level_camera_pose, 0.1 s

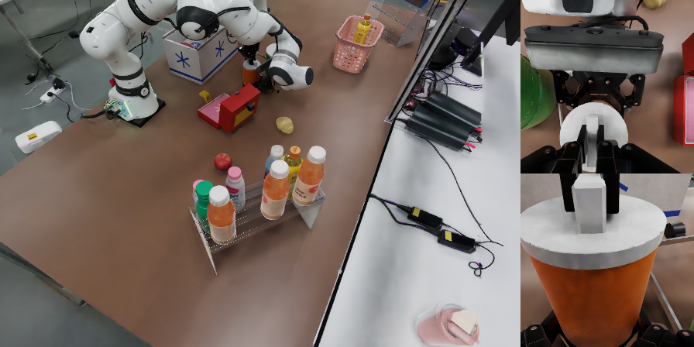R 3 862 1159, -65 55 52, 63 1 78, 78. L 3 738 1162, 19 97 -14, -57 0 -82, 13. Camera 877, 4 81 59, 100 -5 0
R501716540435555552563501578078 L501684540519597486443500418013

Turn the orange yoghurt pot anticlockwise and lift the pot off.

R501716540434554553563501578038 L501684540523597491462500407000
